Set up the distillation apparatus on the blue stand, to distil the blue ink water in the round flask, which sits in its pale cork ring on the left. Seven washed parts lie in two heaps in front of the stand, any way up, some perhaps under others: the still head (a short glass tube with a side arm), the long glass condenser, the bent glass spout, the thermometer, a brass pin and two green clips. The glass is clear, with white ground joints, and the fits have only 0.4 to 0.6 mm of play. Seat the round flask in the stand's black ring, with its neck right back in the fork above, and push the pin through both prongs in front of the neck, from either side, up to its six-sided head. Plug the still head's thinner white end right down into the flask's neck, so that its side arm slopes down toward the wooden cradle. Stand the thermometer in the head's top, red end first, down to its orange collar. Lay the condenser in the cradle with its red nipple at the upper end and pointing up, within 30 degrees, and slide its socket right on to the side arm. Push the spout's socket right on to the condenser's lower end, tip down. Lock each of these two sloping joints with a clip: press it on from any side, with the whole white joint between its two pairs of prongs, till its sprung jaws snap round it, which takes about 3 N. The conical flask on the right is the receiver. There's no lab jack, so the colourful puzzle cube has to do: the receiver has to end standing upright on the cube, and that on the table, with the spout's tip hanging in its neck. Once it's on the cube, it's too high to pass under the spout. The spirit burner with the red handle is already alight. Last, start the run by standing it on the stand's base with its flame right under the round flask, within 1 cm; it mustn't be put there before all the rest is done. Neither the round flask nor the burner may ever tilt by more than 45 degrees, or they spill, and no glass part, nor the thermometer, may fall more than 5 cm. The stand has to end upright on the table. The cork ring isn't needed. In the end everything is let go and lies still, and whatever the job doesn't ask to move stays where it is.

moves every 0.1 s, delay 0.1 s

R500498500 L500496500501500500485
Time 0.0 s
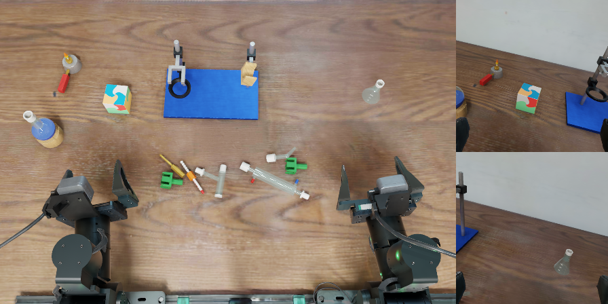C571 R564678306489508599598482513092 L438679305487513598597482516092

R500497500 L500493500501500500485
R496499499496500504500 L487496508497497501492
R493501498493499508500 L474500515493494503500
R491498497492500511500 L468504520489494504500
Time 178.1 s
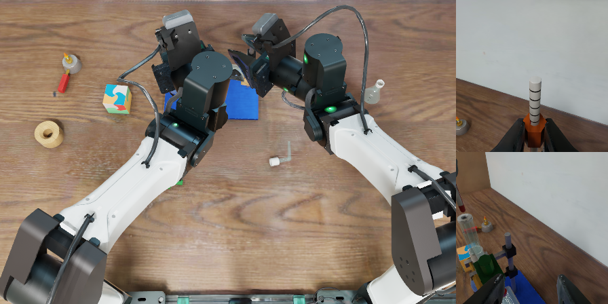C571 R503665359424521562563501577038 L473652358460515591592498540015

L500522501497500502490
L500521501497500502490
L500520501496500502490
L500522501496500502490
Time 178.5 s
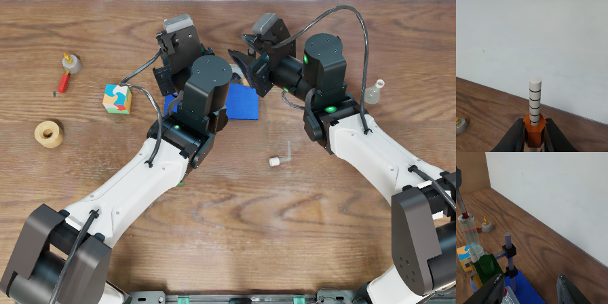C571 R503665359424521562563501577038 L473654359460515591591498541015

L501523500496500502490
L500523500496500502490
L500522500497500502490
L500521501
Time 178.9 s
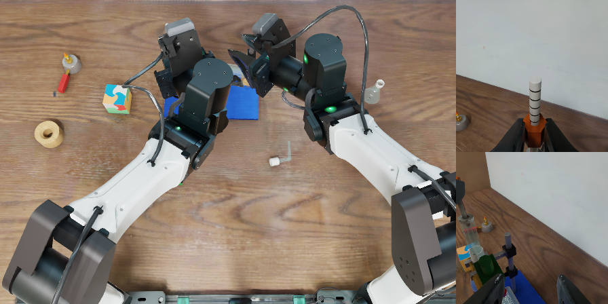C571 R503665359424521562563501577038 L473657359460515590591499541015

L500521501497500502490
L501524500496501502490
L501527500495501502490
L502528501495501503490
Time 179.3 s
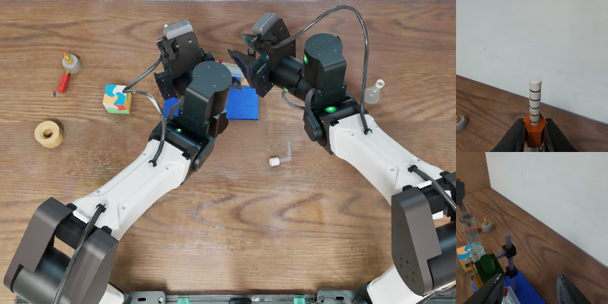C571 R503665359424521562563501577038 L473657358459514590591497542015

L500500500500500500490
hold
hold
hold
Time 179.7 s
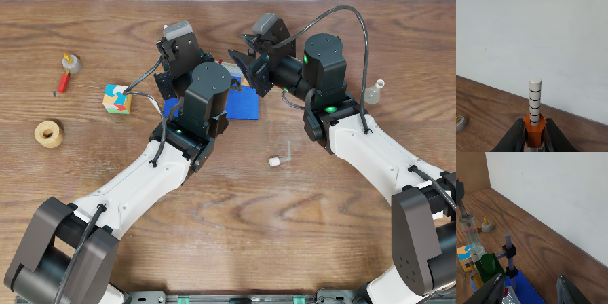C571 R503665359424521562563501577038 L472657358459513590591496542015

L501502501498501500490
L503503502497502501490
L503503502497502500490
L503500502
L503497503499501499490
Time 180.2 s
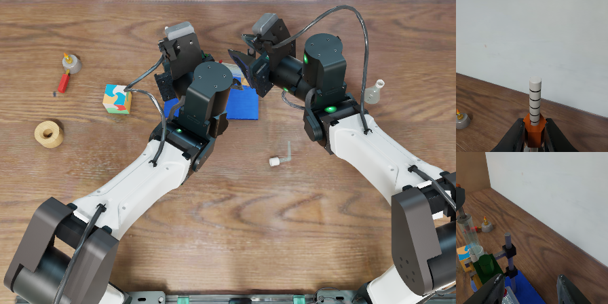C571 R503665359424521562563501577038 L472659358459516590591500541015

L503496503
L502495504
L502495504500501499490
L502496504
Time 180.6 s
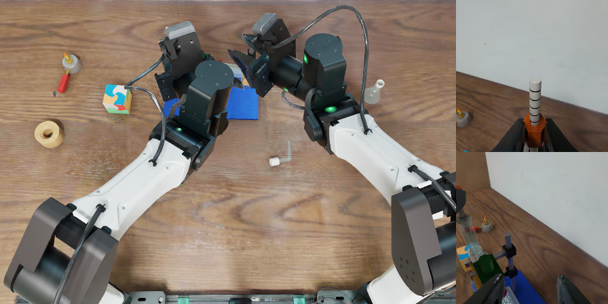C571 R503665359424521562563501577038 L473659358459517590591501541015

L502497504499501499490
L502500503
L502502503
L502506503
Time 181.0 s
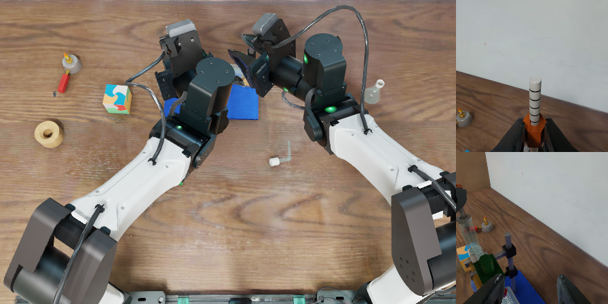C571 R503665359424521562563501577038 L473659358459518589591502541015

L502509503
L502510503
L502516502
L502519502
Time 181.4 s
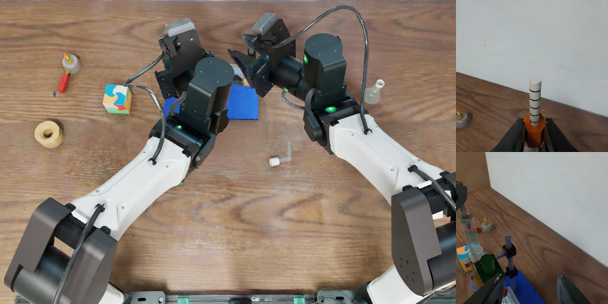C571 R503665359424521562563501577038 L473658359459517590591500541015

L501521501497501501490
L500523500497500501490
L500525500
L500525500497500501490
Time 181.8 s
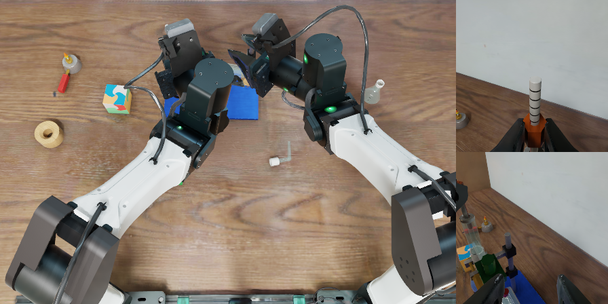C571 R503665359424521562563501577038 L473658359459516590591498542015

L500500500500500500490
hold
L500500500
L501499499
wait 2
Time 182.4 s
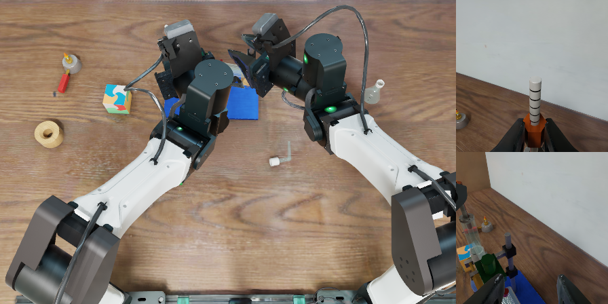C571 R503665359424521562563501577038 L473658359459515590591498542015

hold
L501500500498500501490
hold
L501497501
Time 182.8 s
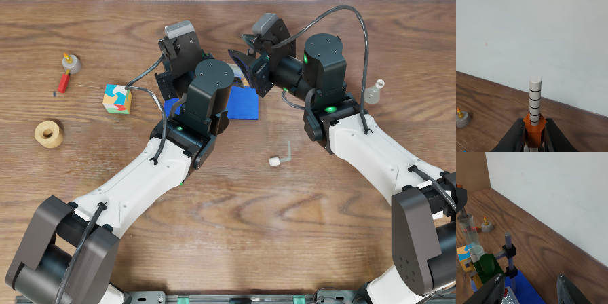C571 R503665359424521562563501577038 L472659359458517589591500542015

L501496501500500499490
L501499501
L501502501
L501505501
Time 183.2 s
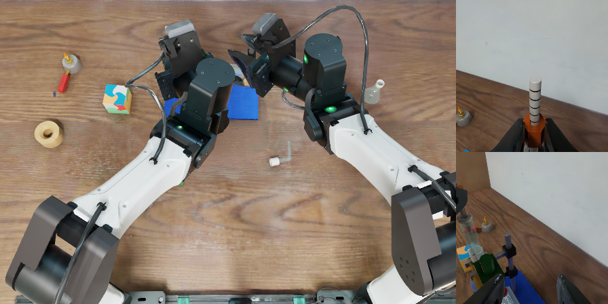C571 R503665359424521562563501577038 L472659359458518589591500542015

L501508501
L500510501
L500514501
L500518500
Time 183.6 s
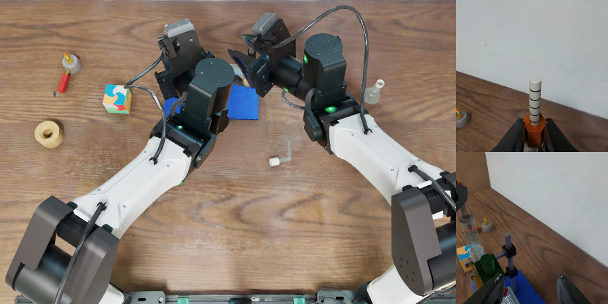C571 R503665359424521562563501577038 L473658359458516589591498542015

L501520500
L501523500497500502490
L500500500500500500490
hold
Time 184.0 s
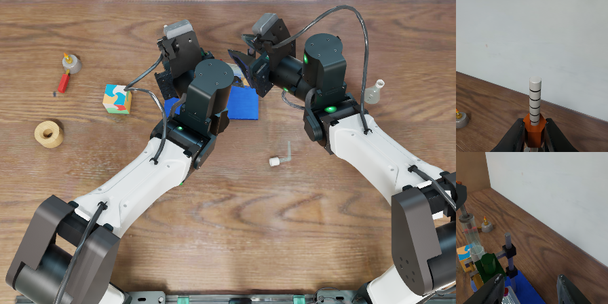C571 R503665359424521562563501577038 L472658359458515589590497543015

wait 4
L501500501498500501490
hold
L501500501
L501500501499500501490
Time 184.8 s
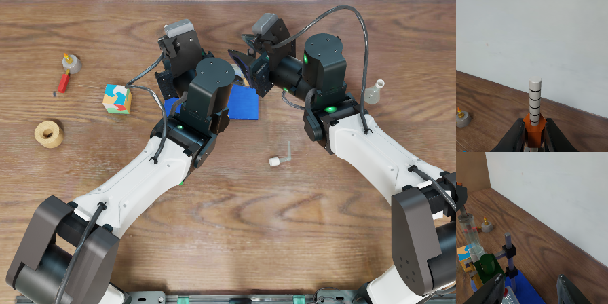C571 R503665359424521562563501577038 L472658359458517589590499543015

L501503501
L501505502
L500509501
L500512501
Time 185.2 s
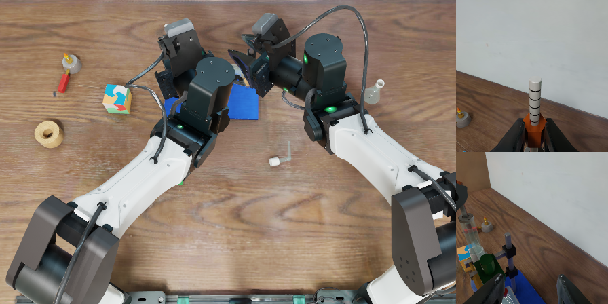C571 R503665359424521562563501577038 L472658359458516589590498543015

L500514501
L500518501497500502490
L501521501497500502490
L501522500497501502490
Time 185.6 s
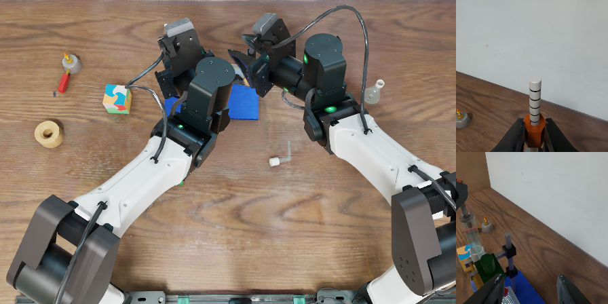C571 R503665359424521562563501577038 L472658359457516589590498544015

L500500500500500500490
hold
L500500499
hold
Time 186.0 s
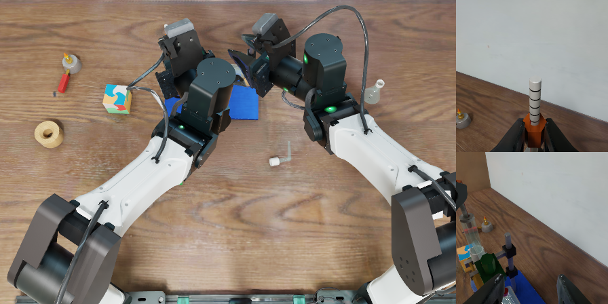C571 R503665359424521562563501577038 L472658359457515589590498544015

hold
L500500500
L501500500498500500490
L500500501
L500500501499500500490
hold
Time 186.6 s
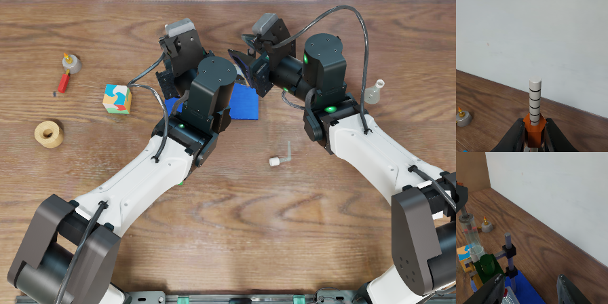C571 R503665359424521562563501577038 L473658359457517589590499544015

L500503501
L500506501
L500507501
L500510501
L500513501
L500515501
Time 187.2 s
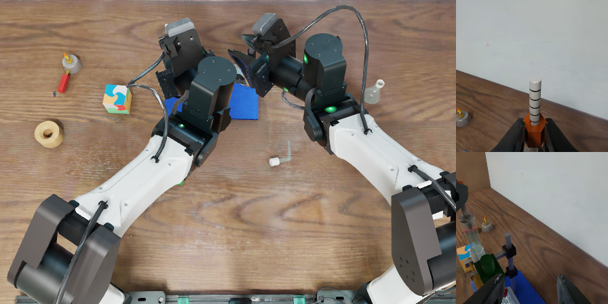C571 R503665359424521562563501577038 L473658359457516589590498544015

L499518501
L499521501498500502490
L500522501497500502490
L500500500500500500490
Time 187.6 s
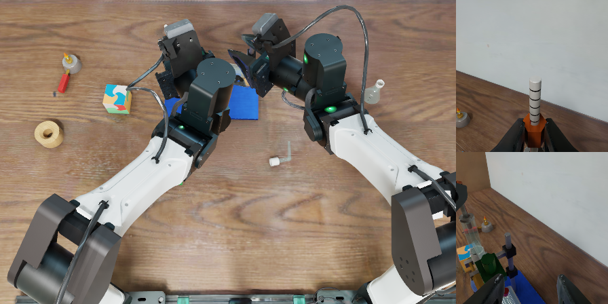C571 R503665359424521562563501577038 L472658359457515589590497544015

hold
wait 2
L500500500500500500509
hold
hold
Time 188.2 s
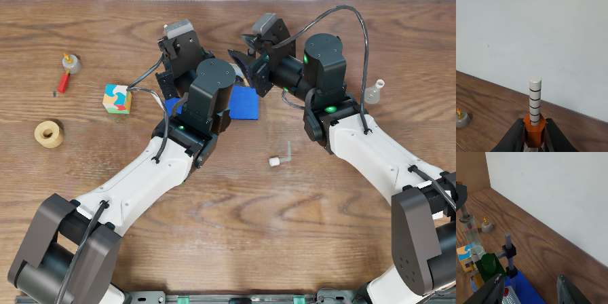C571 R503665359424521562563501577038 L472658359457515589590497544015

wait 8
L500502501
L500504501
L501506501
L501508501
L501511501
L501514501
L500517501
L500520500
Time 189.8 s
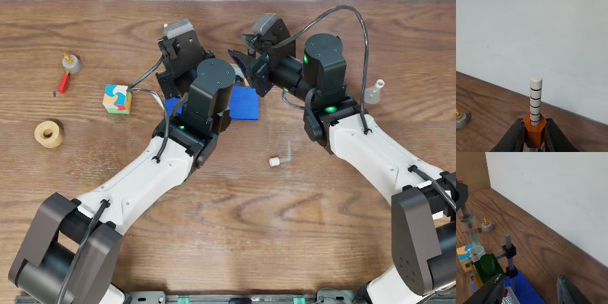C571 R503665359424521562563501577038 L472658359457514589589496544015

L500523500
L501526501497501502500
L501525501497501502500
L501524500496501502500
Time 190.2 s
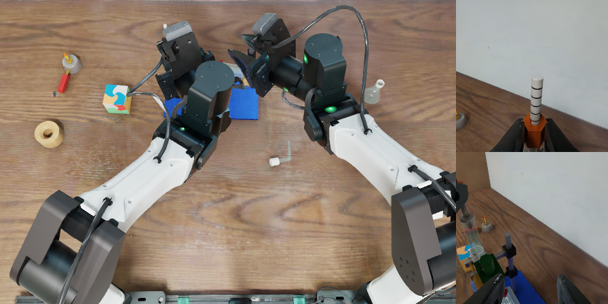C571 R503665359424521562563501577038 L472658359456512589589493545015

L502524500495501502500
L502524500495502502500
L502524500495502502500
L502524500495502503500
L500500500500500500500
hold
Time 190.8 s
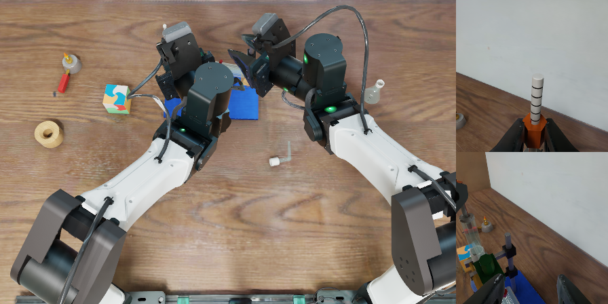C571 R503665359424521562563501577038 L472658359456511589589492545015

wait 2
L501501500499500502500
L501500500498500503500
L501501500498501505500
L501500500497501506500
L501500500497501507500
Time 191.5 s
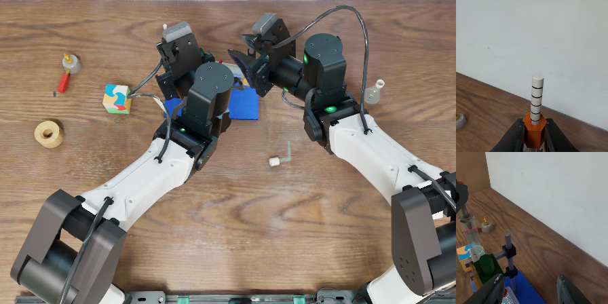C571 R503665359424521562563501577038 L472658359456512589589494545016

L500500500497500508500
L500500500497500507500
L499499500498499505500
L499498500499499504500
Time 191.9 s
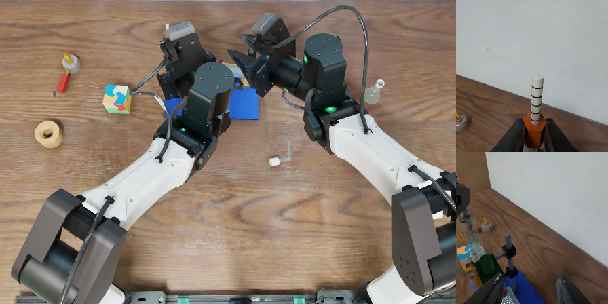C571 R503665359424521562563501577038 L473659359457512589590498544016

L499498500499499503500
L498497499500499503500
L499497500
L499497500
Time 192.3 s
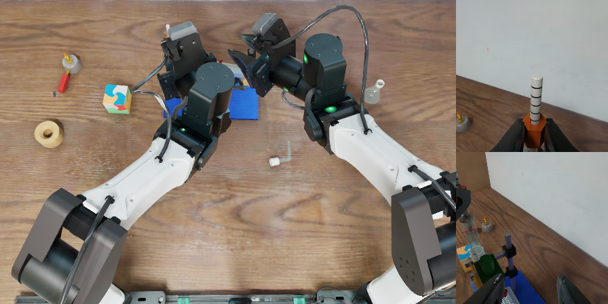C571 R503665359424521562563501577038 L473659359457512589590501543015

L499497499
L499498499
L498498499
L498498499
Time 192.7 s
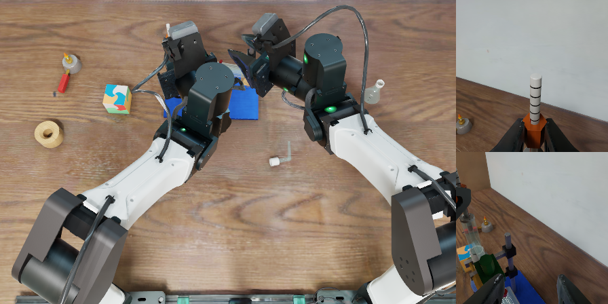C571 R503665359424521562563501577038 L473659360457512589590501543015

L498499499
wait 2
L499501499
L499503499499499500500
L499506499
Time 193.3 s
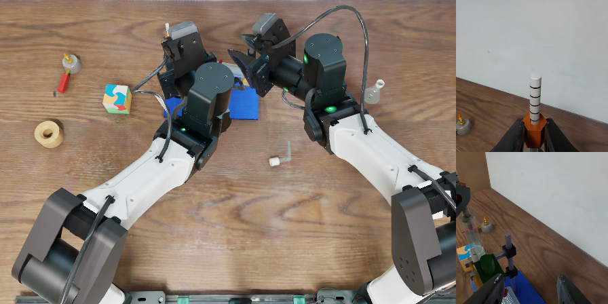C571 R503665359424521562563501577038 L472658359456511589590501544015

L500508499
L500510499
L500512499
L500514499
L500516499
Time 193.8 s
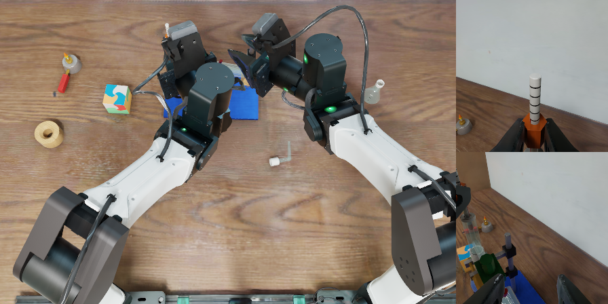C571 R503665359424521562563501577038 L472659360455511589589500545015

L500518498
L501521498497501501500
L501520498496502501500
L501520499495502502500
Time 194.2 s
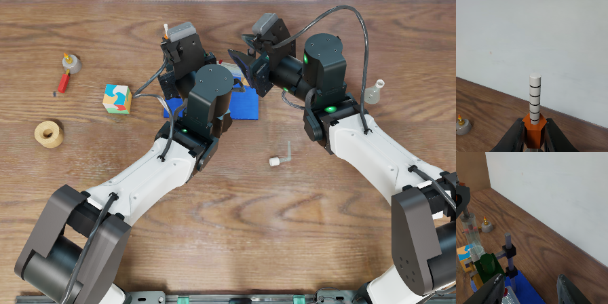C571 R503665359424521562563501577038 L472659359455509589589498545015

L502519499495502502500
L502515499496502501500
L501514499496502501500
L501513499497502501500
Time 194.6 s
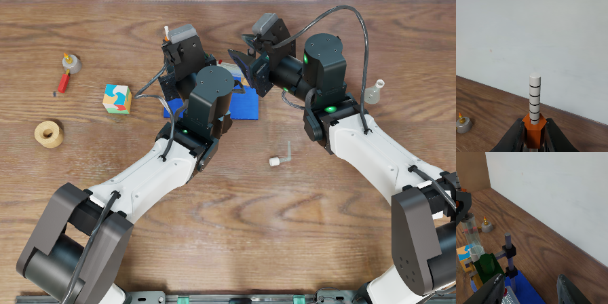C571 R503665359424521562563501577038 L472661359455510589589500545015

L502511499497502501500
L502509500
L501508500
L501507500
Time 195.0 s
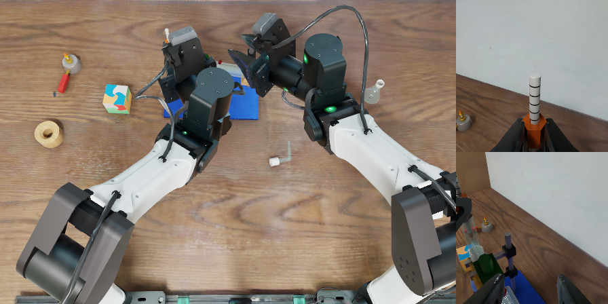C571 R503665359424521562563501577038 L472662359455511589589500545015

L501506500
L500504500
L500502500
hold
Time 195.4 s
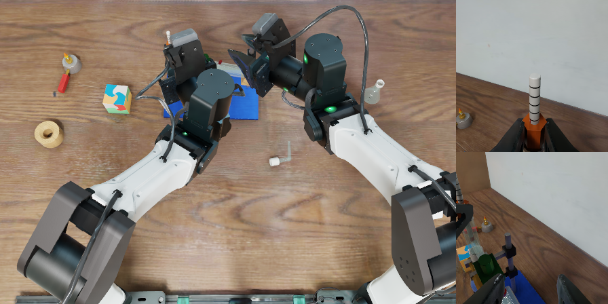C571 R503665359424521562563501577038 L472664359456512589590502544015

hold
L500500500500500500522
L500500500500500500522
L500497500501499499512
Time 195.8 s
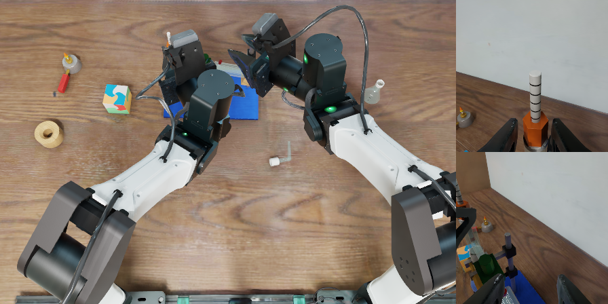C571 R503665359424521562563501577038 L472665359456513589590504544031

L500492501503500498500
L501491501503500498500
L501491501503500498500
L501492501503500498500
L501492501503500498500
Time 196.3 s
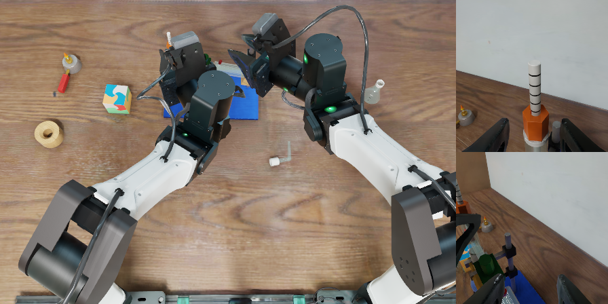C571 R503665359424521562563501577038 L472666359456514589590504544037

L501493501
L500494501
L500494501
L500495500
L501495500
L500495500
L500495500
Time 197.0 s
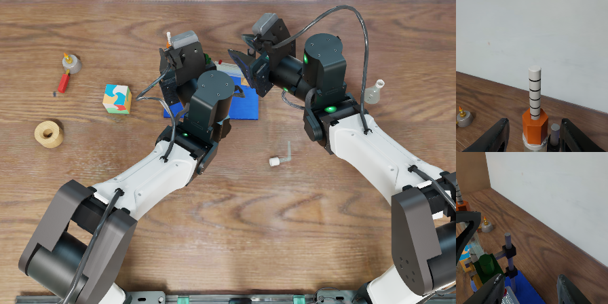C571 R503665359424521562563501577038 L472665359456513589590503544037

L500495500
L500496500
L500496500
L500497500
L500497500
L500498500
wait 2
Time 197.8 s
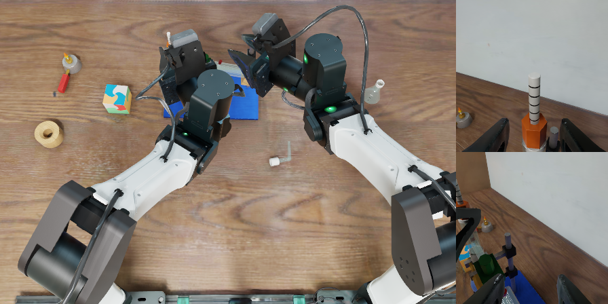C571 R503665359424521562563501577038 L472664359456512589590502544037

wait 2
R506503500499502500500 L502496497
R513505499498505499500 L505491495501501500500
R525508492495508498500 L507492492
R536511484492511497500 L508496489
R545507480492514497500 L508501488
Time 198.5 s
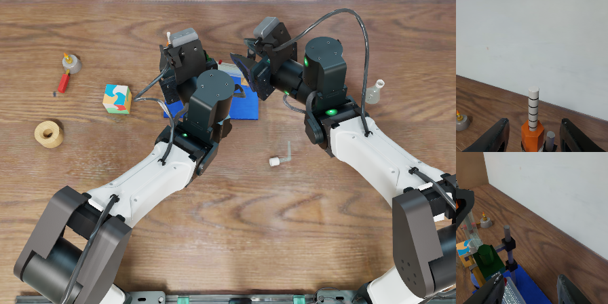C571 R506668357426525563565503576038 L474661358457511590590499543037

R536499486496512498500 L504505490
R535502485495512498500 L503508487497499502500
R537509482492512497500 L503509484497498502500
R544512478490514497500 L504509481497498502500
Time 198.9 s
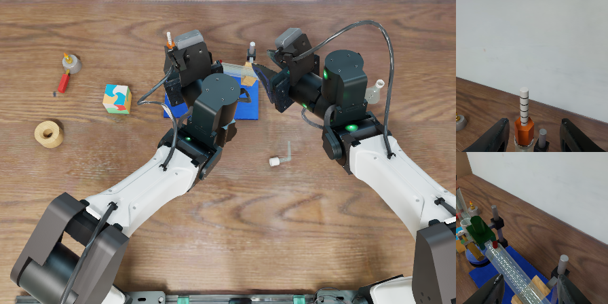C571 R516669352435532569574504568038 L476658356459510591591498542037

R533505485494511498500 L501512484497498503500
R532504485494511498500 L502513484495498502500
R535509481492512498500 L506513484494499502500
R542512476490514497500 L511507482496500499500
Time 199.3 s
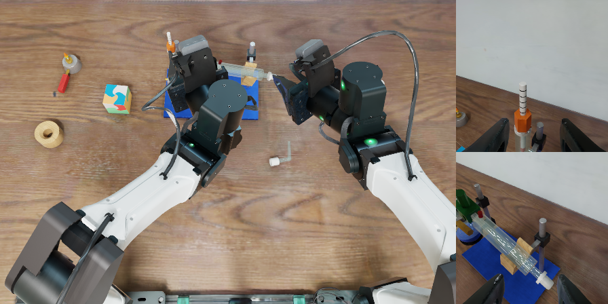C571 R526670346444540573581506559038 L478658352459511591591498541037

R545509476491515497500 L517512485493501498494
R544509477492515497500 L520520488490502498494
R544510477492514497500 L524524491489503497500
R543512476491514496500 L526526493488504495500
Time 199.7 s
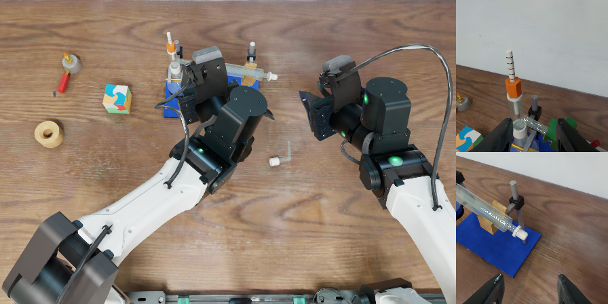C571 R539673339457550575589508546038 L484661347462521590592504538032

R543512475490514496500 L529529494487504494500
R542512475491514496500 L531532495485505494500
R542512475492514496500 L531534495485505494500
R542513475491514496500 L531534494485505494500
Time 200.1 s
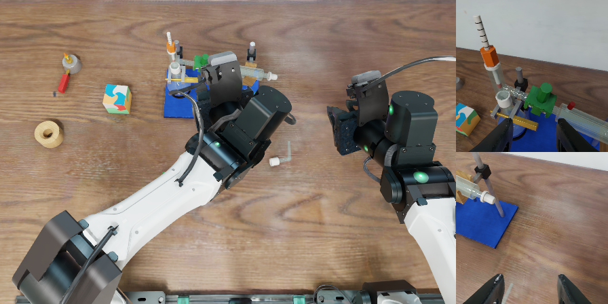C571 R552675331470559575595508531038 L491666344467536587594507533032

R541513475491513495500 L531535494484505494500
R542508477492513495500 L532536493483506495500
R542502478494513494500 L532537493482506495500
R541497480495512494500 L531537492482506496500
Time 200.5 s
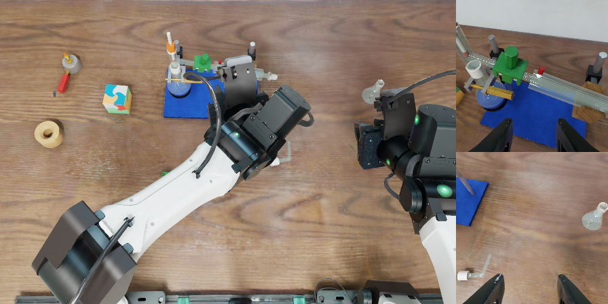C571 R565678323484568571598507516038 L499673342474551582596507527032

R539499481494511494500 L532538491481506497500
R539501482493510495500 L534540489480506497500
R533501484494508495500 L530537490482506497500
R520498491497504496500 L532540488481507497500
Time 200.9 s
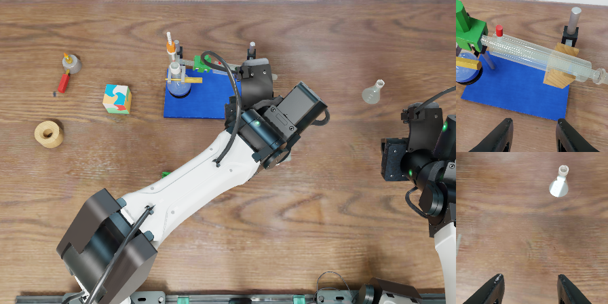C571 R578681316496576565600504501038 L508679340481566573598506520032

R509495498 L534542487478508498500
R505494500 L528537488482506499500
R504495500 L530540487481507499500
R504495500 L531541485478507499500
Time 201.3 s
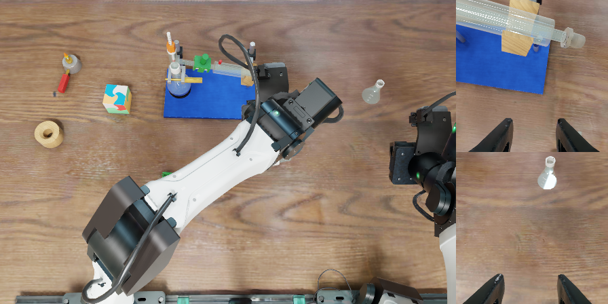C571 R581681314499577563600502500038 L518687337489580560599504512032

R503495500 L526536488482506499500
R503496500 L528540485481507499500
R502498500 L530542483478508499500
L526537486482507500500
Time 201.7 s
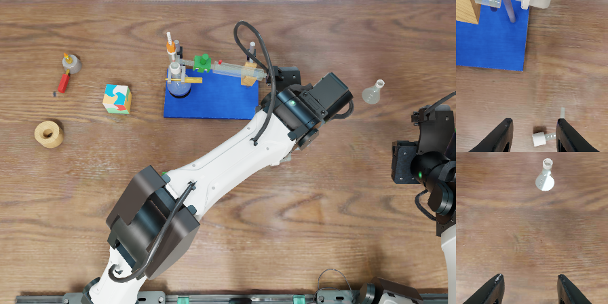C571 R581680314499577563600501499038 L525692335495588547600502506032

L526542484480508499500
L526541483480508500500
L522537485483507500500
L518539486485507501500
